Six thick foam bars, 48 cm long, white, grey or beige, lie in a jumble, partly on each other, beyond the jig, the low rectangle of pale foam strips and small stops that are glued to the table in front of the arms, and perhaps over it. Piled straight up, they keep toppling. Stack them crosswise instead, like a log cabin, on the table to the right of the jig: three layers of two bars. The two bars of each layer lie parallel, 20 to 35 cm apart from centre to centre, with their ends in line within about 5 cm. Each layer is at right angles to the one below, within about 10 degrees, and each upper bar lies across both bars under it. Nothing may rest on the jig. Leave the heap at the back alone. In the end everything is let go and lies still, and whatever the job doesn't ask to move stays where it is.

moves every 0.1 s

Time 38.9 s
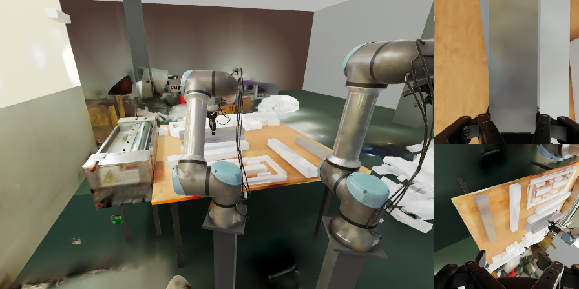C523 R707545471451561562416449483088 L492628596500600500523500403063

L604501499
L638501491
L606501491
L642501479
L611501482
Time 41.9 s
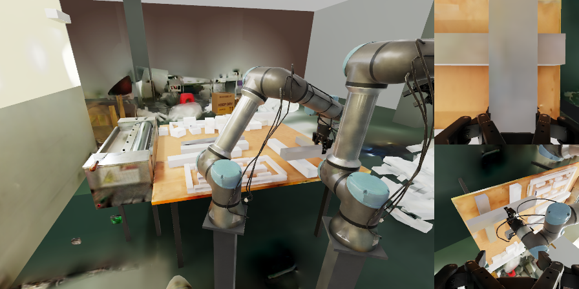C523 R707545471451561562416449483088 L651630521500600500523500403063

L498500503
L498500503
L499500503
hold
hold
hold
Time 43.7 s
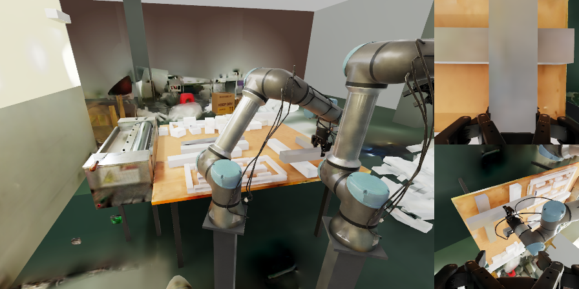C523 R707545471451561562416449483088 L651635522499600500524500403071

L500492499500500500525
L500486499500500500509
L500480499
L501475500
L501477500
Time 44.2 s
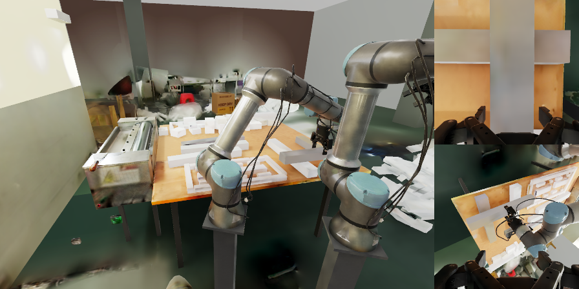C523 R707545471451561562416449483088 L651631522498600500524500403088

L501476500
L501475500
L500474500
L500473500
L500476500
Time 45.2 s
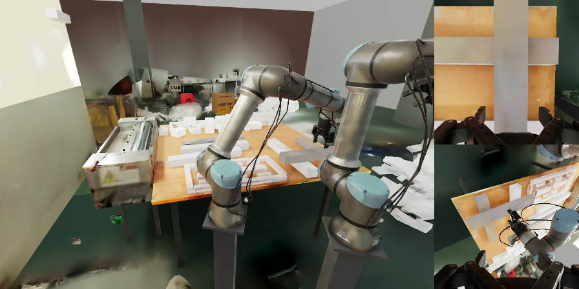C523 R707545471451561562416449483088 L651622522498600500524500403088

L500496500
L500497500
L500498500
hold
hold
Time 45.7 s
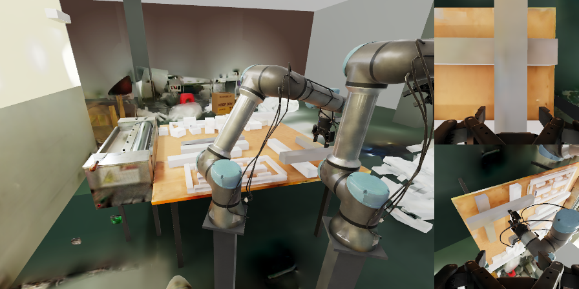C523 R707545471451561562416449483088 L651621522499600500524500403088

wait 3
L494502506
L477504525
L448508552
L412512582
L421510572
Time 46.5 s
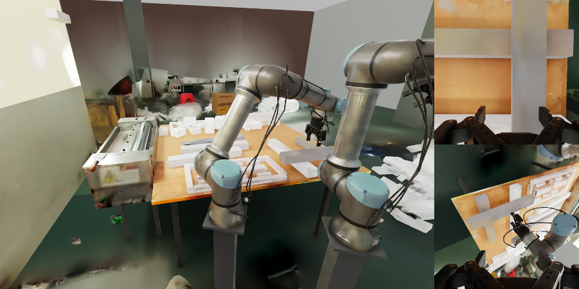C523 R707545471451561562416449483088 L641622532499600500524500403088

L390513589
L414510566
L379514581
L404511561
L364515573
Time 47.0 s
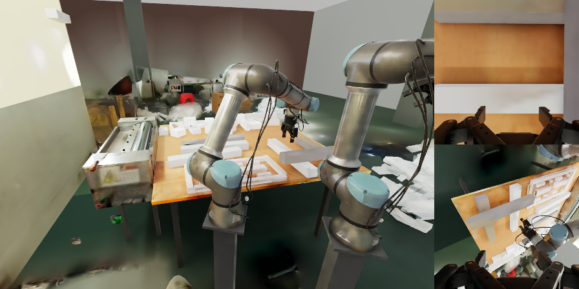C523 R707545471451561562416449483088 L610626554499600500524500403088

L392511554
L353515561
L384511544
L347515546
L381511532
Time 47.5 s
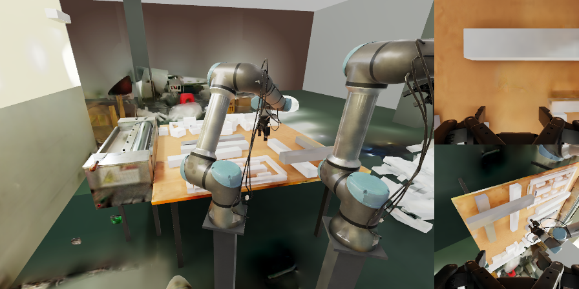C523 R707545471451561562416449483088 L571630571499600500524500403088

L349515529
L384511519
L358514513500501499500
L391510507
L373512501
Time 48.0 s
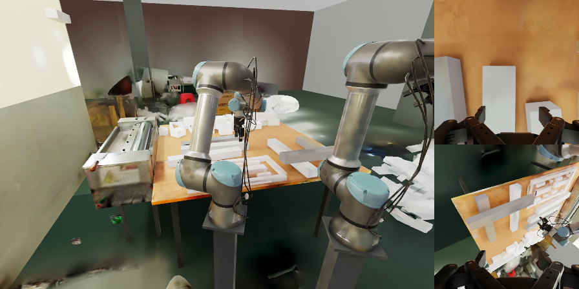C523 R707545471451561562416449483088 L532634576499600500524500403088

L369512494
L395510493
L402509489
L425507489
L448505492
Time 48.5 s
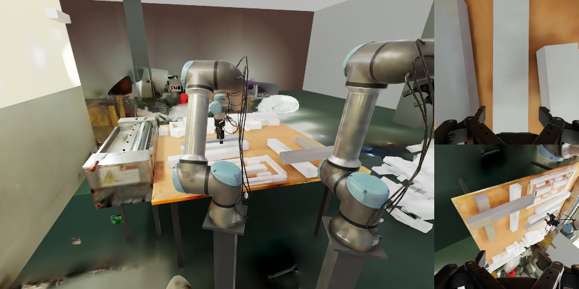C523 R707545471451561562416449483088 L501637574500600500523500403088

L468503494
L483502497
L492501498
L496500499
hold
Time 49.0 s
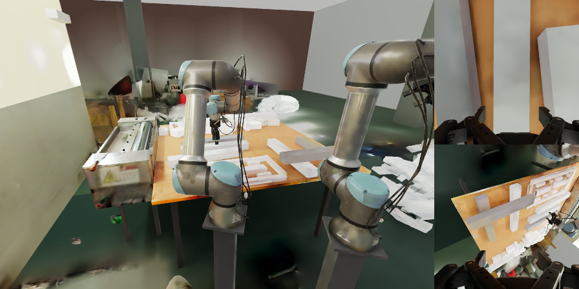C523 R707545471451561562416449483088 L495637573500600500523500403088

hold
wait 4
L501506500
L501512500
L501518500
L501523500
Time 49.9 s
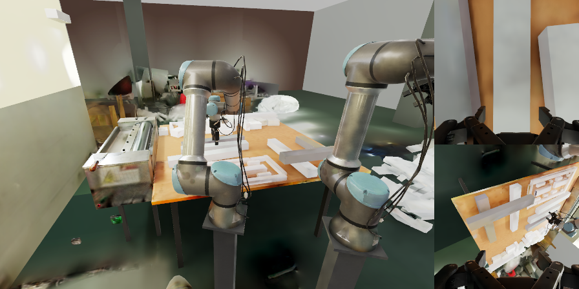C523 R707545471451561562416449483088 L495639573500600500523500403088

L502526500
L502527500
L502524500
L501521500
L501517500
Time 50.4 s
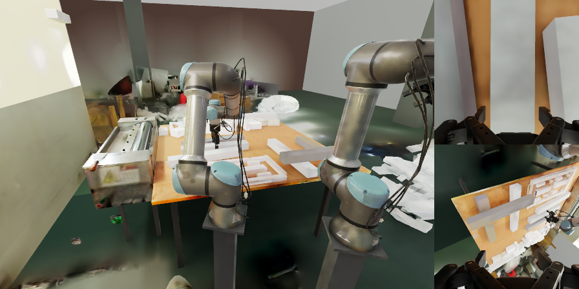C523 R707545471451561562416449483088 L495645573500600500523500403088

L501513500500500500460
L501509500500500500460
L501506500500500500460
L501504500
L501497500500500500460
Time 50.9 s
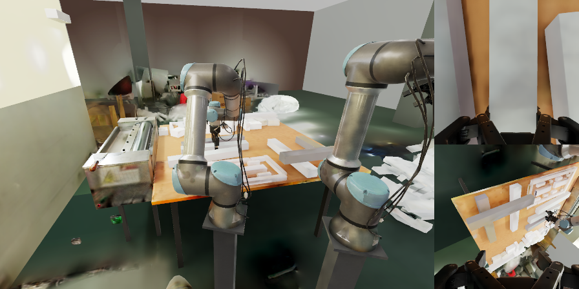C523 R707545471451561562416449483088 L495648573500600500523500403064

L501490500500500500460
L500483500500500500460
L500477499500500500460
L500473500500500500460
L500472501
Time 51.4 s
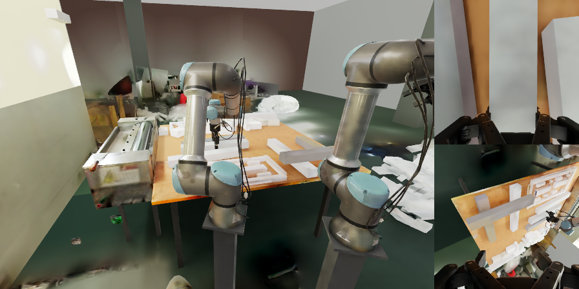C523 R707545471451561562416449483088 L495644572500600500523500403063

L500477501
L500477501
L500476501
L500475501
L500473501
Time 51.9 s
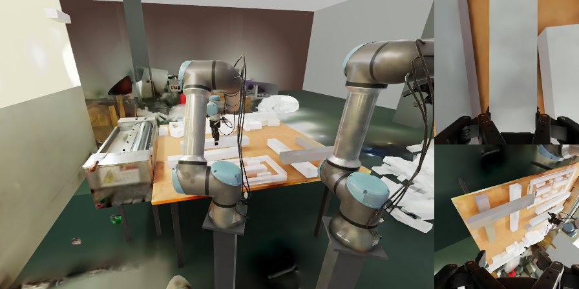C523 R707545471451561562416449483088 L495637572500600500523500403063

L500472501
L500472500
L500477500
L500483500
L500488501
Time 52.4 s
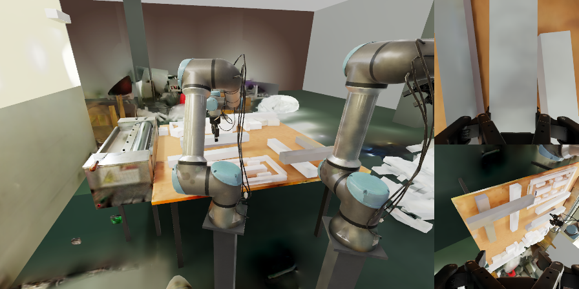C523 R707545471451561562416449483088 L495631572500600500523500403063

L500492501
L500495501
L500496501
L500497500
L500497500
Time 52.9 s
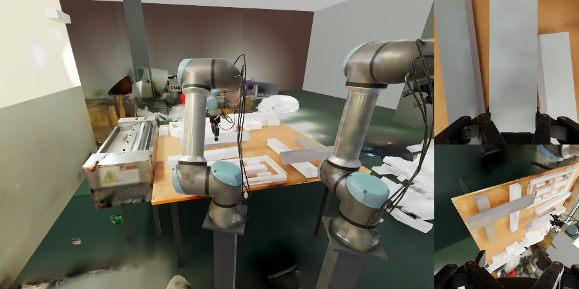C523 R707545471451561562416449483088 L495630573500600500523500403063

L500498500
hold
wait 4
L508500505
L531499517
L567497534
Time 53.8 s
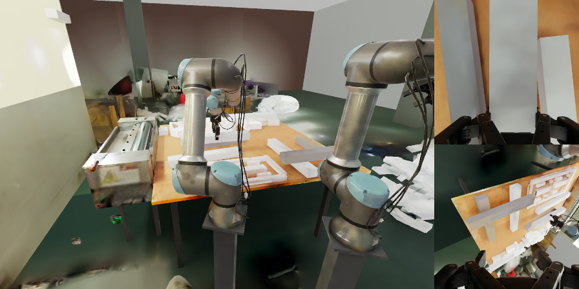C523 R707545471451561562416449483088 L498629574500600500523500403063

L612497549
L600498542
L636498546
L605499532
L644500531
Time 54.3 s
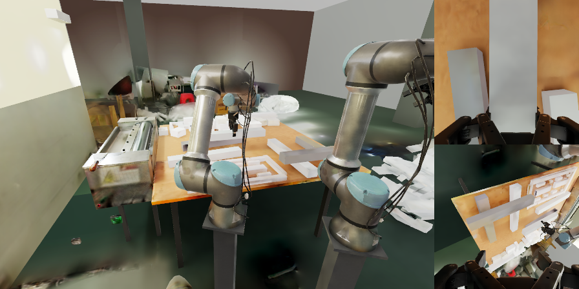C523 R707545471451561562416449483088 L530627588500600500523500403063

L613501521
L654502517
L620503510
L658504500
L622504497
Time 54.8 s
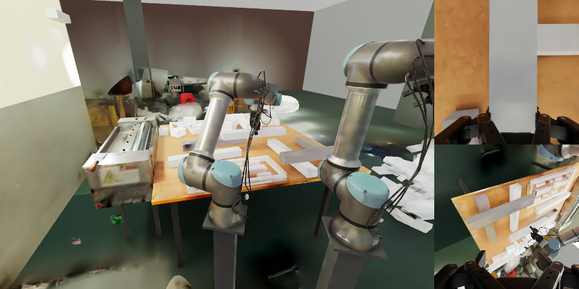C523 R707545471451561562416449483088 L570627593500600500523500403063

L653505484
L617505484
L639507472
L605506476
L617508466
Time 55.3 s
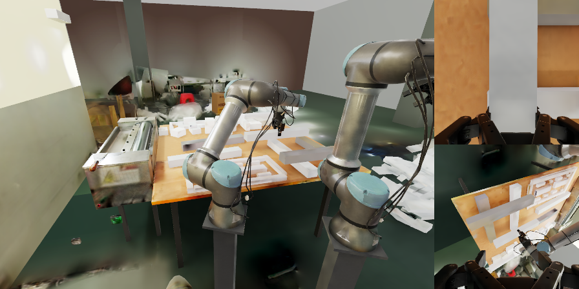C523 R707545471451561562416449483088 L609628589500600500523500403063

L613508461
L598508463
L571506472
L543505481
L523504490
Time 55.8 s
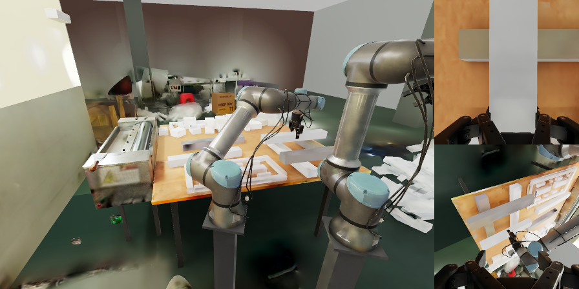C523 R707545471451561562416449483088 L635629580500600500523500403063

L511504495
L505503498
L502503499
L500503500
L499502500
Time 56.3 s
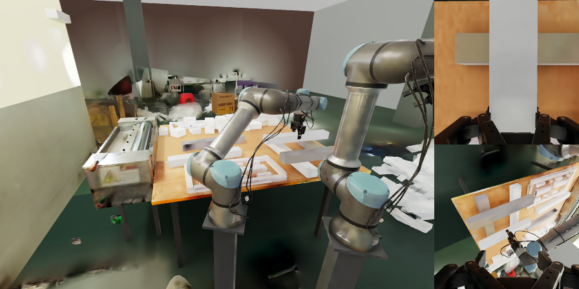C523 R707545471451561562416449483088 L637630579500600500523500403063

hold
hold
hold
L499506500
L499512500500499500490
L499515500
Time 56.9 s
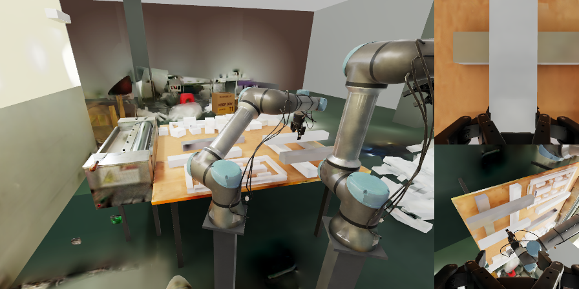C523 R707545471451561562416449483088 L637631579500600500523500403063

L499515501
L499513501
L499509501500499500525
L500506501500499500525
L500501500500499500525
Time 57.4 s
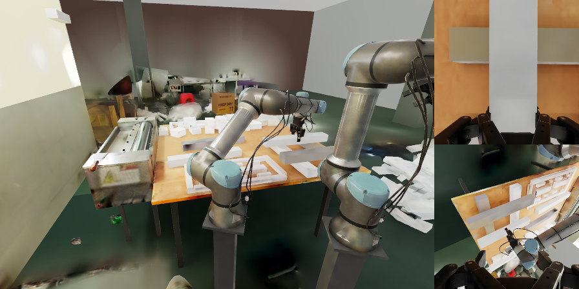C523 R707545471451561562416449483088 L637635579500600500524500403063

L500498500500500500525
L500491500500500500525
L500485500500500500509
L500479501
L500475501
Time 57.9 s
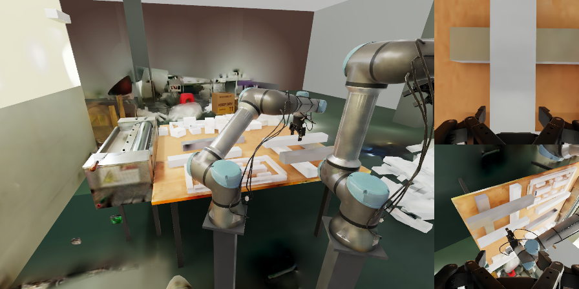C523 R707545471451561562416449483088 L636633579499600500524500403087

L501472501
L500476501
L500476501
L500475501
L500474501
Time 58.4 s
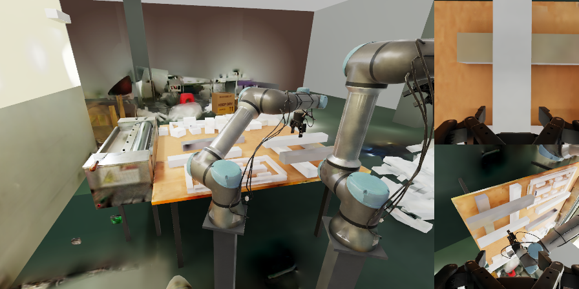C523 R707545471451561562416449483088 L637627579499600500524500403087

L500472501
L500471501
L500476501
L500482500
L500487500
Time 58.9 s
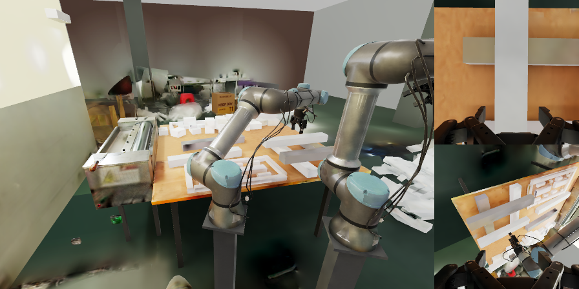C523 R707545471451561562416449483088 L637621579499600500524500403087

L500491500
L500493500
L500495501
L500496501
L500497501
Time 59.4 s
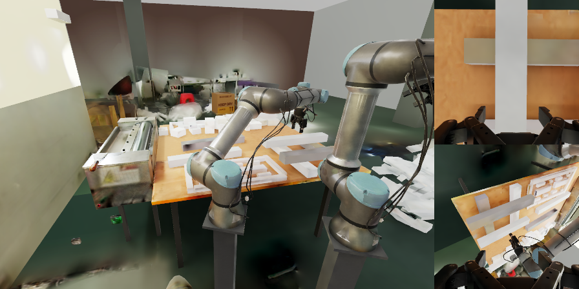C523 R707545471451561562416449483088 L637619579499600500524500403087

hold
hold
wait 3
L486503508
L445509531501499502500
L383517559501497504500
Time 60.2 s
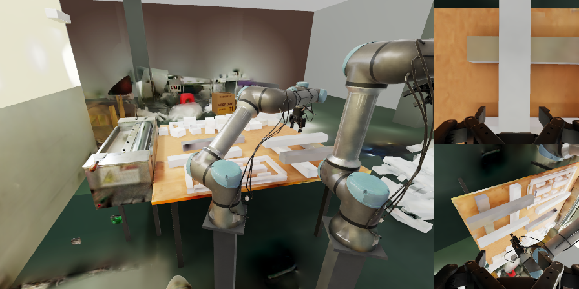C523 R707545471451561562416449483088 L632619582499600500524500403087

L389516555501497504500
L410513543501498503500
L365519552500497505500
L392515539500497504500
L325523549499496506500
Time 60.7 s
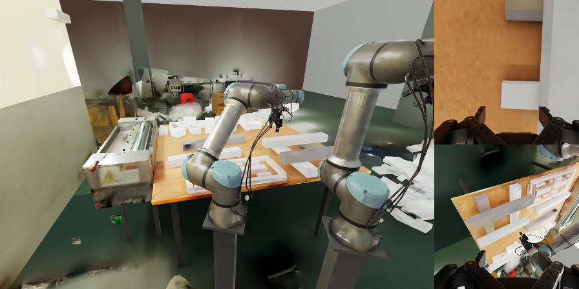C523 R707545471451561562416449483088 L597624597495600501527502404087

L357519536499496505500
L389514525499497504500
L343520521498496505500
L376516514499497504500
L400513510499498503500
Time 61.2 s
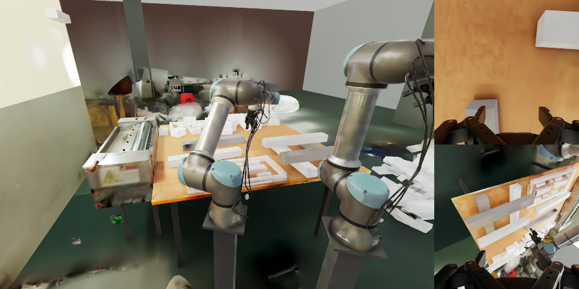C523 R707545471451561562416449483088 L555629606490600499531502405087

L356518502498497505500
L387514499498498504500
L343519489497497505500
L378515488497497504500
L366517480497497504500
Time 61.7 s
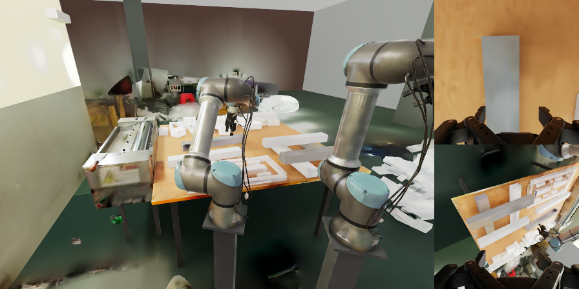C523 R707545471451561562416449483088 L516634604486599496533501406087

L402513482497498503500
L416511482498498502500
L444507487
L465505491
L481503495
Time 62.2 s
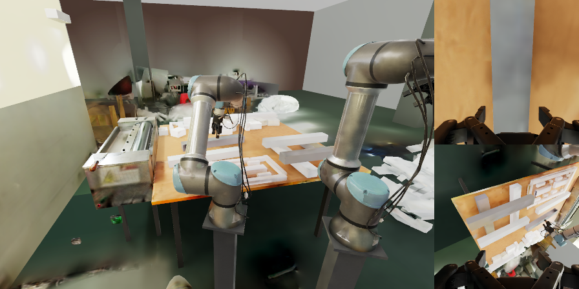C523 R707545471451561562416449483088 L493637600484599494535500406087

L491502497
L496501498
L498501499
hold
hold
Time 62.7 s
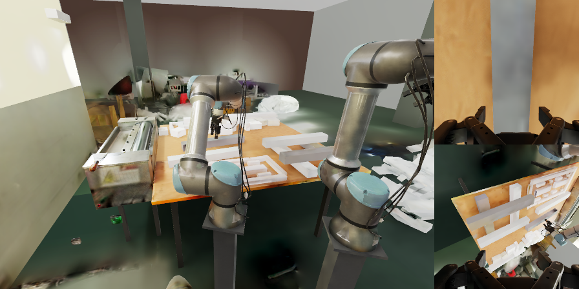C523 R707545471451561562416449483088 L491637599484599494535500406087

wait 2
L501506500
L501512500
L501517500
L501522500
L501526500
L501527500
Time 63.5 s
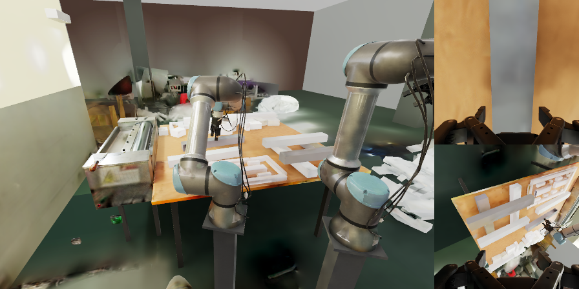C523 R707545471451561562416449483088 L491641599484599494535500406087

L501524500
L501521500
L501518500
L501513500499500500460
L501510499499500500460
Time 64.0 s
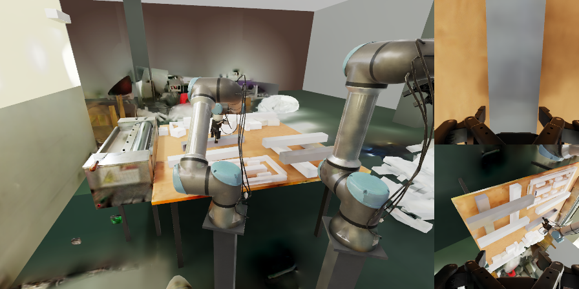C523 R707545471451561562416449483088 L491647599484599494535500406087

L501507499499500500460
L501504500
L501497500499500500460
L501491500499500500460
L501485500499500500460
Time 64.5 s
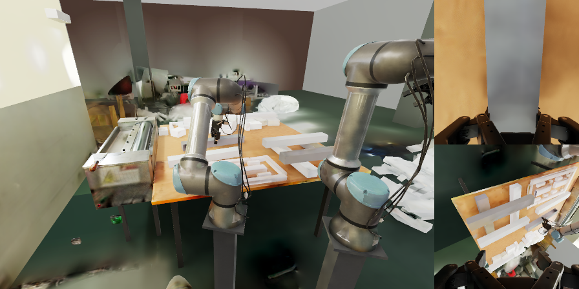C523 R707545471451561562416449483088 L491647599484598493535500406065

L501480500500500500460
L501476500500500500460
L501473500
L501478500
L501478500
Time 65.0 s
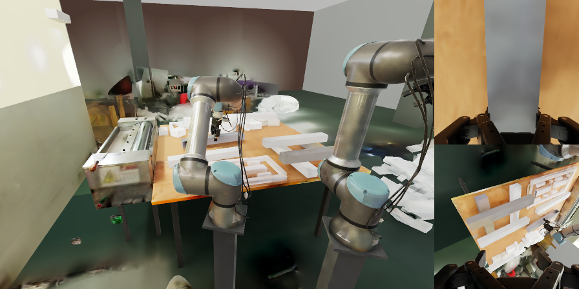C523 R707545471451561562416449483088 L491641599484598493535499406065

L501478500
L501476501
L501475501
L501474501
L501473501
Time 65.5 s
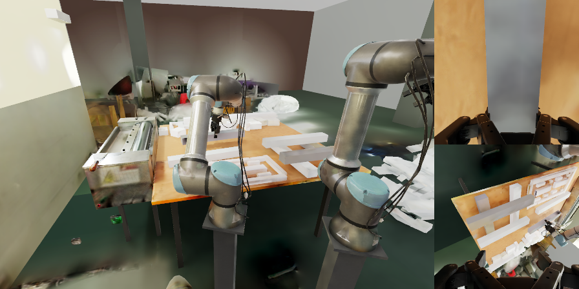C523 R707545471451561562416449483088 L491634599484598493535499406065

L501478500
L501478500
L501477500
L501476500
L501474500
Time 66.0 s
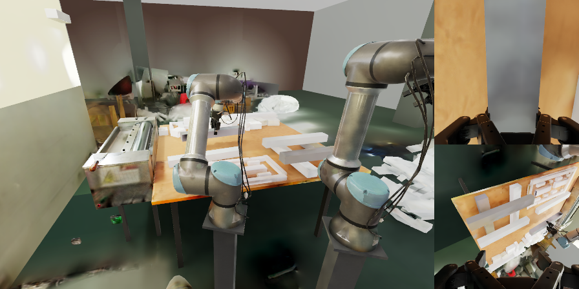C523 R707545471451561562416449483088 L491628599484598493535499406065

L501474500
L501473500
L501478501
L501484501
L501490501
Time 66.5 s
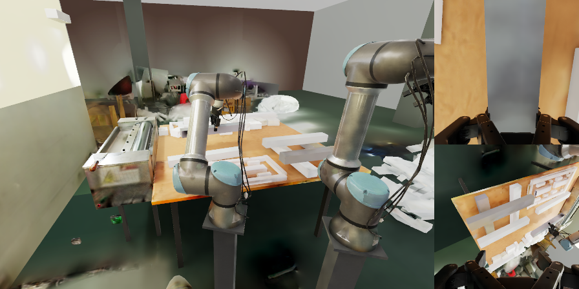C523 R707545471451561562416449483088 L491622599484598493535499406064

L501494500
L501496500
L501497500
hold
hold
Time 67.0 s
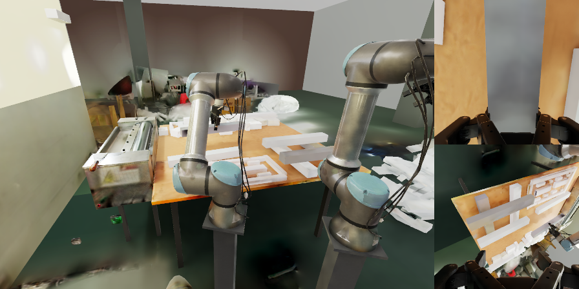C523 R707545471451561562416449483088 L492620599484598493535499406064

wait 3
L508501502500503500490
L534500509500510500490
L573499517500520500490
L622498524500533499490
L608500520500529499490
